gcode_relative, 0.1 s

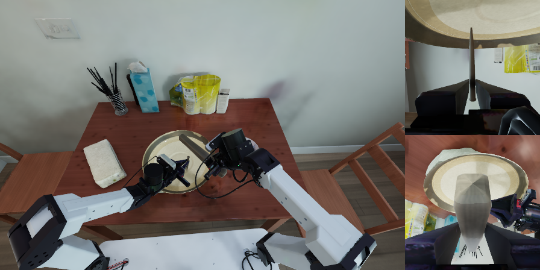R 278 -112 255, 48 48 -73, -70 72 2, 31. L 323 -18 173, 71 -65 -29, 69 72 6, 9. Camera -71 -67 831, 63 -3 -77, -5 -100 0

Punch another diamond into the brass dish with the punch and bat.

T1 G91 G1 X6.1 Y-11.2 Z-5.2 A-0.2 B0.2 C-1.5 S0.0
T2 G91 G1 X3.7 Y1.6 Z-1.1 A3.0 B1.4 C-0.3 S0.0
